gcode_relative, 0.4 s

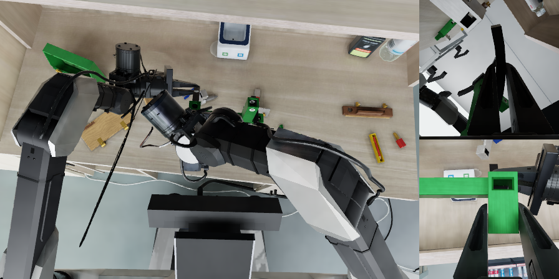R 365 38 196, 60 4 -80, 3 100 7, 26. L 458 44 114, 10 -96 -27, 79 -9 60, 8. Camera 152 -2 830, 23 0 -97, 2 -100 0

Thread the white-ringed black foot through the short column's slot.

T1 G91 G1 X-1.0 Y1.1 Z0.7 A0.2 B-0.1 C-0.1 S0.0
T2 G91 G1 X4.0 Y1.2 Z6.8 A-0.3 B-4.2 C0.2 S0.0
